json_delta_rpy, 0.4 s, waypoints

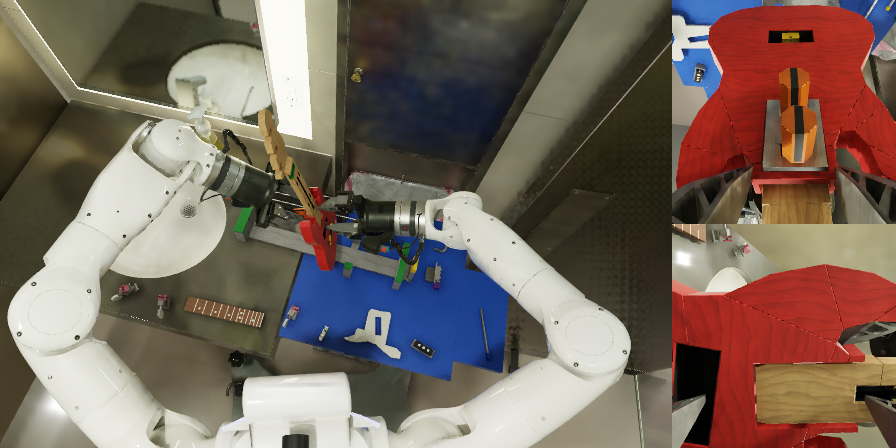R 466 -39 255, 16 96 -23, 5 23 97, 81. L 472 4 290, -9 -79 -60, 99 -10 -2, 46. Camera 40 -39 1083, 44 -2 -90, -2 -100 1

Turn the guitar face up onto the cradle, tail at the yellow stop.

{"right": {"position": {"x": 0.3, "y": 7.0, "z": -0.9}, "rotation": {"roll": 0.2, "pitch": 0.2, "yaw": 0.2}, "grip": 0.96}, "left": {"position": {"x": -0.3, "y": 0.0, "z": 0.1}, "rotation": {"roll": 0.0, "pitch": 0.0, "yaw": 0.1}, "grip": 0.00}}
